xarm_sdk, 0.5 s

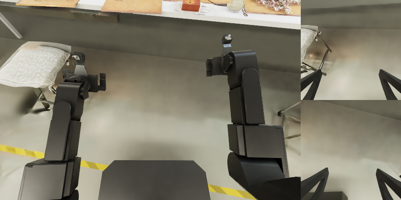R 620 -264 -63, 58 -10 -81, 0 -99 12, 82. L 581 270 -66, 83 7 -55, 0 -99 -13, 100. Base. Camera 219 23 366, 50 0 -87, 0 -100 0
right.set_servo_cartesian([619.6, -264.0, -63.0, 171.3, -34.9, 5.0])
right.set_gripper_position(693)
left.set_servo_cartesian([581.0, 270.0, -66.3, -166.6, -55.8, -11.3])
left.set_gripper_position(846)
base.move(0.0, 0.0, 0.0)

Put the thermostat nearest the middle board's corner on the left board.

right.set_servo_cartesian([641.7, -211.1, 24.1, 181.2, -22.2, 2.4])
right.set_gripper_position(552)
left.set_servo_cartesian([552.2, 277.3, 8.3, -167.2, -54.6, -10.7])
left.set_gripper_position(845)
base.move(0.0, 0.1, 0.2)
